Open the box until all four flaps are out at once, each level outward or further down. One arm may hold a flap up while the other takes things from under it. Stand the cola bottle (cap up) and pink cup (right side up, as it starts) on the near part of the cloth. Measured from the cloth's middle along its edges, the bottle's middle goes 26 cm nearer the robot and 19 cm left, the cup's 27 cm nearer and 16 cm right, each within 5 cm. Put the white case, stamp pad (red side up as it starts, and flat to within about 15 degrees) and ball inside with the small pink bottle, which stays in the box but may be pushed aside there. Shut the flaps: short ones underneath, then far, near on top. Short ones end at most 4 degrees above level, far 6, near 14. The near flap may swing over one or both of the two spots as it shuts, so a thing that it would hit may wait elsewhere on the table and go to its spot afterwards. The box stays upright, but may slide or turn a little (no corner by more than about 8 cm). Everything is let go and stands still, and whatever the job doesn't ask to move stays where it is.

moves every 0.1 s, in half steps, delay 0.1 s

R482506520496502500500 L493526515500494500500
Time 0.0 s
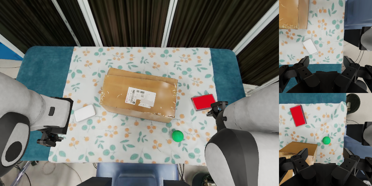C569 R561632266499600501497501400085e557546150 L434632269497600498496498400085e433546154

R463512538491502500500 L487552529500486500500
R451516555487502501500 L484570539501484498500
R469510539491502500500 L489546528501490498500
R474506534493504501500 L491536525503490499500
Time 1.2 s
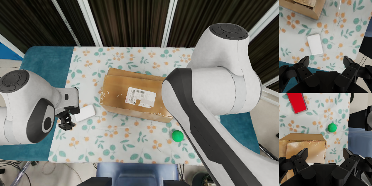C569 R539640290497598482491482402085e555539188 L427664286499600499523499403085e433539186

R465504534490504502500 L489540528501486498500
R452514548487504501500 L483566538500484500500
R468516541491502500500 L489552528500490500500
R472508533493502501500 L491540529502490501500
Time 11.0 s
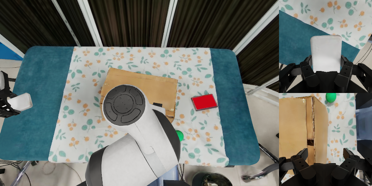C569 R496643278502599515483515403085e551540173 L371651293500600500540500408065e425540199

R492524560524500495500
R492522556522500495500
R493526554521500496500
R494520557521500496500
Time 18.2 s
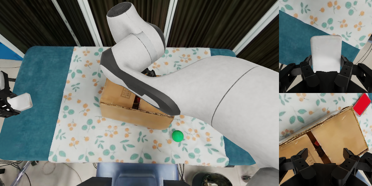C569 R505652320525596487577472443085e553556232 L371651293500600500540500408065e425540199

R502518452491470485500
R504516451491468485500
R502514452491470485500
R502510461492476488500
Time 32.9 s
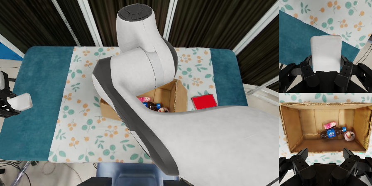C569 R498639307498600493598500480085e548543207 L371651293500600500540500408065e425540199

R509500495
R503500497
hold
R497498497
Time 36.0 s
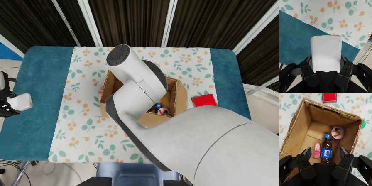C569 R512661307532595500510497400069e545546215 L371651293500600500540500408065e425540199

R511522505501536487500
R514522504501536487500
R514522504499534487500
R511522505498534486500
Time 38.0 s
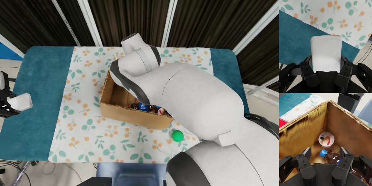C569 R523680307537579451420500441069e538568242 L371651293500600500540500408065e425540199

hold
hold
hold
hold
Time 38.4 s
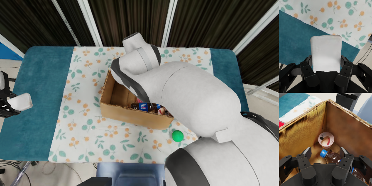C569 R523679307537578450419500441069e538569243 L371651293500600500540500408065e425540199

hold
R508522488
R513540475
R520554470
R520544474
R515522487
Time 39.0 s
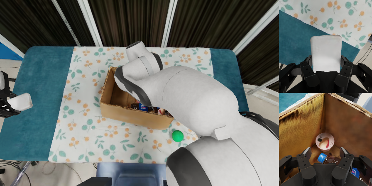C569 R526689302536578449419500442069e539569243 L371651293500600500540500408065e425540199

R512516488
R509518489
R510520487
R510516492
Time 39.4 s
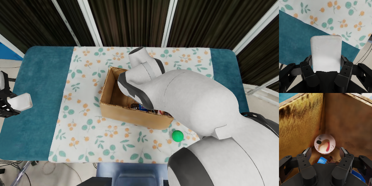C569 R527692299536578449419500442069e539569243 L371651293500600500540500408065e425540199

R510512493
R508510493
R508510493
R507510494
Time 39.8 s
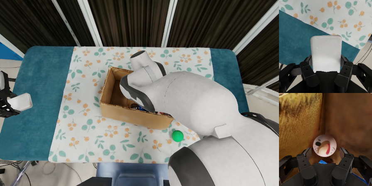C569 R529695297536578449419500442069e540569243 L371651293500600500540500408065e425540199

R509510495
R506508496
R503502499502498501460
R501500503502498501460
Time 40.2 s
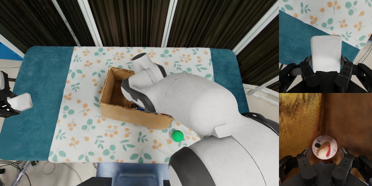C569 R530696296536578450419500442066e540569243 L371651293500600500540500408065e425540199

R502498501500498500460
R502500501500500500460
R502500501500500500460
R502500501500500500460
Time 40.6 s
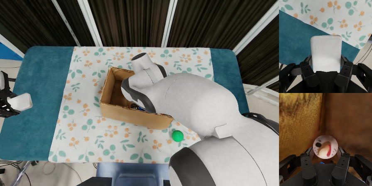C569 R530696296536579450419500441057e540568243 L371651293500600500540500408065e425540199

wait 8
R497476503
R494450508
R491428509 L530502507500504500490
R488430508 L557502515500510500490
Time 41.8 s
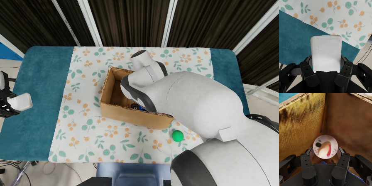C569 R529688298537579450419500441057e540566241 L372652294500600500539500408065e425540198

R489440506 L579504520500512500490
R494462504 L548500511500506500490
R494456504 L541502507500506500490
R491448505 L551502512502508501490
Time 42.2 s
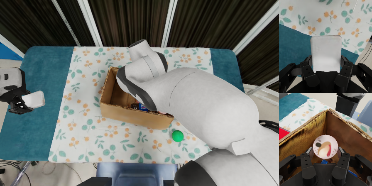C569 R528679300537579450419500441057e541563238 L384652297500600499533499405065e427540198

R488434508 L577502519502512501490
R491450505 L552502511500508500490
R492458503 L541502507500506500490
R493454506 L548502511500508500490
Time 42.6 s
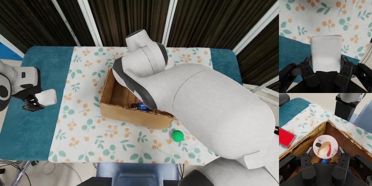C569 R527668301537579450419500441057e541560235 L395653300500600500526500403065e429540197

R490434508 L575502519500510500490
R491450505 L553500513500506500490
R494458493500496500490 L542502510500506500490
R498456486500492500490 L550504512500510500490
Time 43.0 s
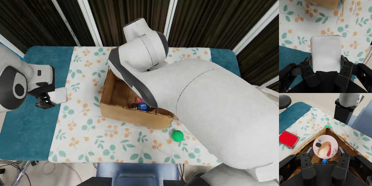C569 R526658303537579450420500440057e541558232 L407653303500600500520500402065e430540198

R497434481500492500490 L575506519500512500490
R498450484 L551504514500506500490
R508480468498488499490 L540502514500506500490
R515500448498478499490 L548502515500510500490
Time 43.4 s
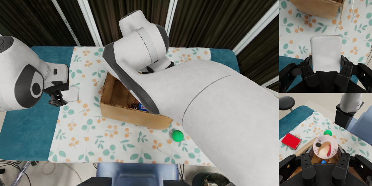C569 R526649299540578452424499435057e542553226 L419654306500600500513500401065e432540199

R516490430503476499490 L575504519500512500490
R509484451504484502490 L552504515
R513490457502484501490 L540502514500506500490
R517500453498480499490 L548502515500510500490
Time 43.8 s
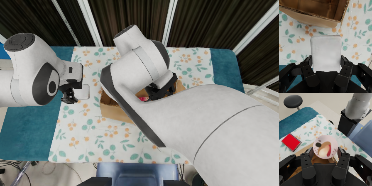C569 R529647289546579459434500425057e545547214 L430655309500600500507500400065e433540202

R518498431500476500490 L574504520500512500490
R512492450502484501490 L552502515
R514492456502486501490 L542502515500506500490
R515496452500480500490 L548502515500508500490
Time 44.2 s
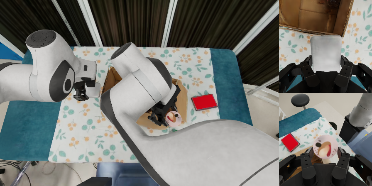C569 R532646278551578465445499417057e548542202 L442656312500600500500500400065e435541205

R516496435502476501490 L572504520500510500490
R510492450502484501490 L551504514500506500490
R512498459502486501490 L540502514500508500490
R513506462500480500490 L548502515499510502490
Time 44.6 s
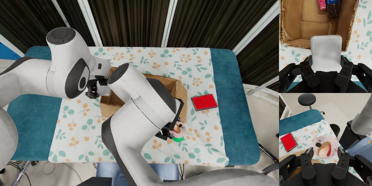C569 R534645268555579473457499410057e551540190 L454656315501600500493500400065e437542209

R517506444501476498490 L574504520499512502490
R511500457503484499490 L551504514499506502490
R509508471502484501490 L537500515500506500490
R510520474499480502490 L545500516500510500490
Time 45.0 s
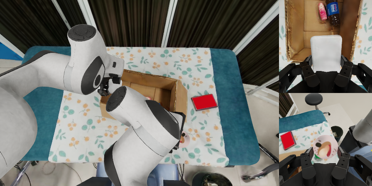C569 R537647259559579481470500405057e555539180 L465657318500600500487500401065e439544214

R512526459500476500490 L572502520499512502490
R508512468502484501490 L553504513499506502490
R506528476502480501490 L512500508
R506550476500470500490 L488498501
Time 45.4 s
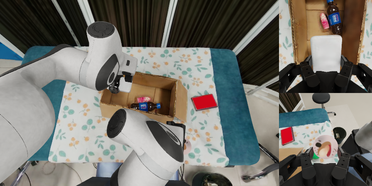C569 R539651253561579490485499401057e557539173 L476658321500600500482500402065e440545218

R506546476503478499490 L493498497
R505546485502482501490 L500498496
R501548503502476501490
R503564499502476501490
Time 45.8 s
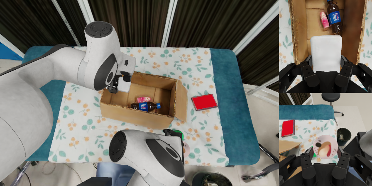C569 R539662250561579502504499400057e557540172 L475657321500600500482500402065e440545218

R503570493500478500490
R498562504500476500490
R498564505503478499490
R502544501502488501490
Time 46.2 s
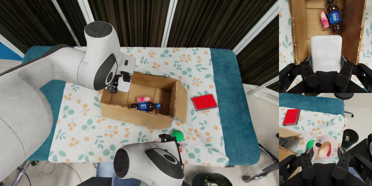C569 R540676249560579512521499402057e554539178 L475658320500600500482500402065e440545217

R501530503502490501490
R499526506502488501490
R500536500500488500490
R500530500500492500490
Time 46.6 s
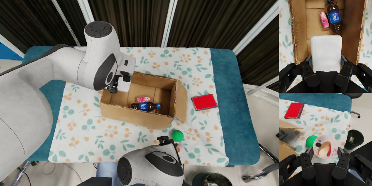C569 R540683249559579517529499404057e551539183 L475657320500600500482500402065e440545217

R498518505503494499490
R498514504503494499490
R500516500
R500516500500496500490
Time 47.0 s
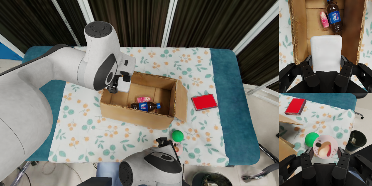C569 R540686250558579520533500406057e549540188 L475657320500600500482500402065e440545217

R499514502500494500490
R499514502
R502508501
hold
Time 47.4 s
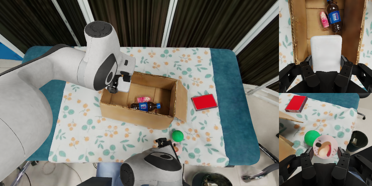C569 R540689249558579521535499406057e548540191 L475657320500600500482500402065e440545217

hold
hold
R497514501 L501530503
R497530501 L503560503
R500532500 L506562507
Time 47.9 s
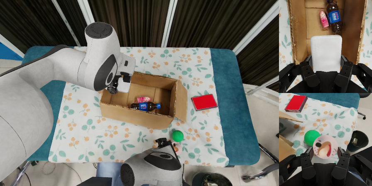C569 R540691249558579522536500407057e547540193 L475662320500600500482500402065e440546219

R501524503 L505560509
R500516504 L501554507
R500520500 L502570505
R500520500 L504580506
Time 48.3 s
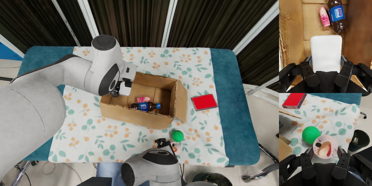C569 R540696249558579522535500406057e545542200 L475676321500600500482500402065e441550227

R499512502 L503572508
R499508502 L501566507
R500506500 L501568507
L504572506
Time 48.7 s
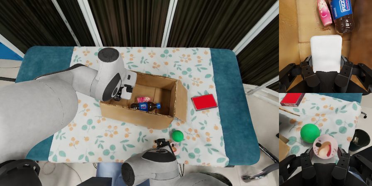C569 R539698249558579522535500406057e544543203 L475690321500600500482500402065e442555235

L505566509
R502500501500500500523 L503558508
R502500501500498500523 L503550508
R500500500500498500523 L502536505
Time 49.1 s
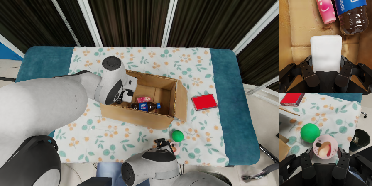C569 R540698250558579522536500407064e544543204 L475703322500600500482500402065e444561242

R501500498500500500516 L502524505
R501500498500500500508 L500508504
L501504503
R489478495 L504502502500500500514
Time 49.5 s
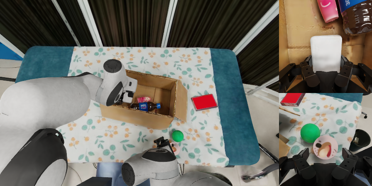C569 R540698250558579522536500407080e544542201 L475705322500600500482500402065e444563244

R479458493 L504502502500500500514
R474440490 L501502503500500500514
R478444486 L500504500500500500508
R513468506499502506505 L500504500
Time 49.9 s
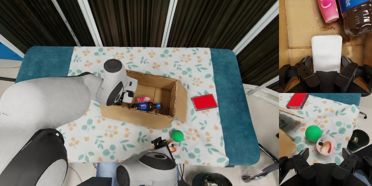C569 R535688248557579522536500407080e548540192 L476705323500600500482500402079e444563244

R548484526499502513505
R571496537497502516500
R567498537500500515500 L500486500
R559498535502498514500 L501472498
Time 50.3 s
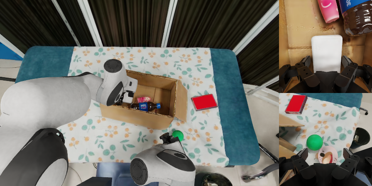C569 R546686255550584521534503406085e553539184 L476705323500600500482500402079e444562243

R561502534500500515500 L500458496
R544502524500500511500 L501468494
R542500528500500509500 L499462493
R548500530501500512500 L498448495
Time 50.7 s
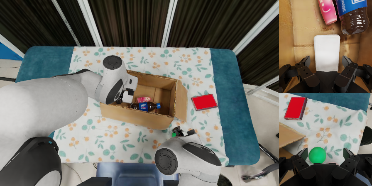C569 R555686260542588522534507406085e557539184 L476698323500600500482500402079e444559239

R566502539500500515500 L499426493
R547502528498500510500 L500444491
R536502532499500508500 L500454491
R539502540501500512500 L499448493
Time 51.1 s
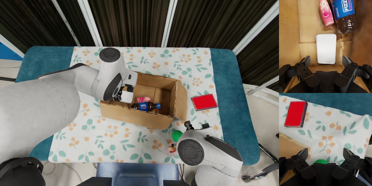C569 R565686267535591521532509406085e560539188 L476687322500600500482500402079e442553232

R559502549502500516500 L499424493
R544504533499500513500 L500440491
R529502537498500510500 L501452492
R529502548499500513500 L501450492
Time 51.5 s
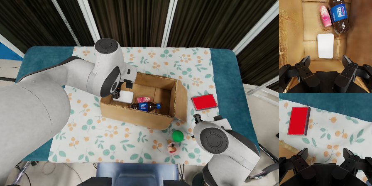C569 R574686275526594521530513406085e563540195 L476674322500600500482500402079e441549225

R545502560500500515500 L503424493
R534504542500500511500 L504438491
R520502542500500511500 L528486486494494493468
R518502552501500513500 L552520482492488488468
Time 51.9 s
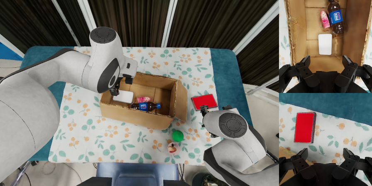C569 R581686285518596522528516405085e564542202 L478663320501600499484500401075e441547221

R532502569502500516500 L567520482493488486472
R521506547500500511500 L547504488497492492482
R512502547500500511500 L543510489495492491492
R516500556501500513500 L550526486494490489500
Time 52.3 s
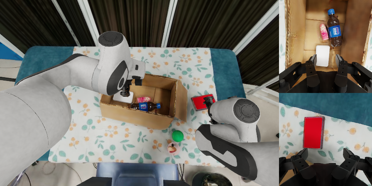C569 R586686296510597523526519405085e564544210 L488666317508600496491497400048e443548223

R524502572500500515500 L569536483493488486500
R514506552499500513500 L549524489495492491500
R513504550500500511500 L544518489495492491500
R514502552501500513500 L551520488494488489500
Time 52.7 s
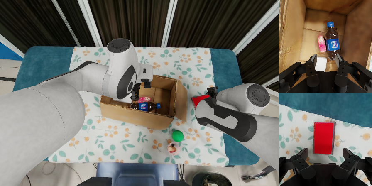C569 R590686307502597523524522405085e567547217 L499672314516598493498493400048e445550227

R520502568500500515500 L566532481495488487500
R515504553500500511500 L549526489498492490500
R504502521 L535516492497494492500
R494502499 L530510492496492494500
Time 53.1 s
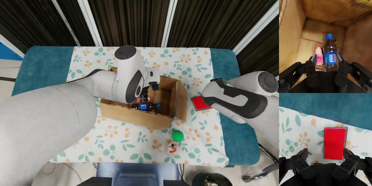C569 R594686317495597523522524405085e570550222 L510677311523597491504490401048e447553230

R495500498 L535514492496494494500
L529514494498496495500
L521510496498496495500
L517506497498496495500
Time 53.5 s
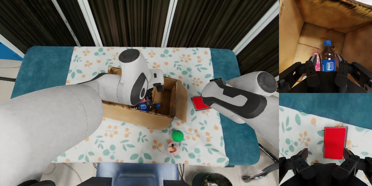C569 R594686317495597523522524405085e570550222 L515680310527596490508488401048e448554232

L515506496
L515506496499498497500
L514504498499496497500
L515504496498496495500
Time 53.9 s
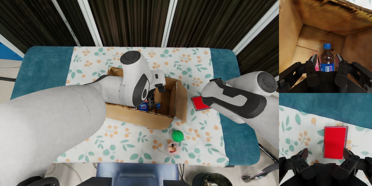C569 R593686317495597523522524405085e570550222 L518681309529595490510487401048e449555233

L510504498
L504502500
hold
hold
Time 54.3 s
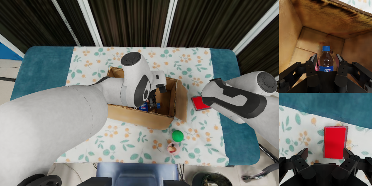C569 R593686317495597523522524405085e570550222 L519682309530595490510486402048e449555233

hold
hold
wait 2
R497528488500502500500 L509528495
R495554478500506500500 L517556492
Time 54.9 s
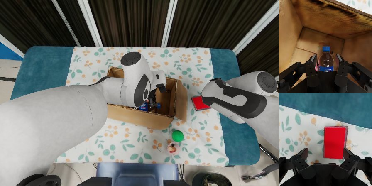C569 R593687317495597523521524405085e571551223 L520682308531595489510485402048e450557235

R497574477 L523574493
R499568487 L521564496
R502536496 L513530501
R503528499 L508520501
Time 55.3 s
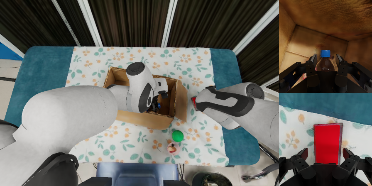C569 R593700312495597523519523405085e574555229 L524695306531594489510485402048e452562240

R501528503 L506524501
R500526500 L506522501
R501524503 L505524502
R501514503 L505518502
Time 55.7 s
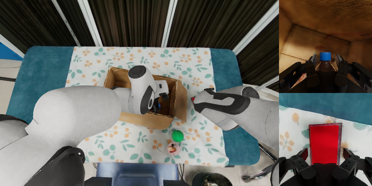C569 R593704312495597523519524405085e576558232 L525699306531594489510485402048e454564243

R501518503 L506520501
R501514507496500498500 L505512502501500503460
R499506513492500499500 L501502503501500503460
R496506514482502496500 L498496504502500501460
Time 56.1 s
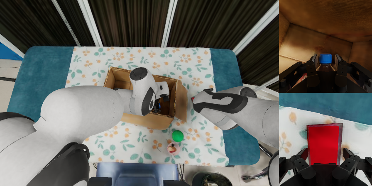C569 R592707313495598521520521404085e574560235 L526702306531595489510486402034e455566244

R499510508476502494500 L497500501500500500466
R504516506473500492500 L497500501500500500471
R504514506470500493500 L497500501500500500471
R506508505483500494460 L497500501500500500471
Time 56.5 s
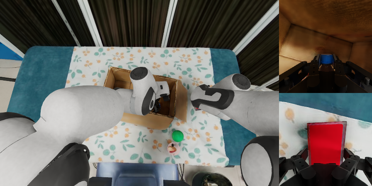C569 R591709314498600502520502402085e568562238 L526702306531595489510486402028e455566244

R506502505495500496460
R503502497501500498460
R503504493498500499460
R502502496500500500460
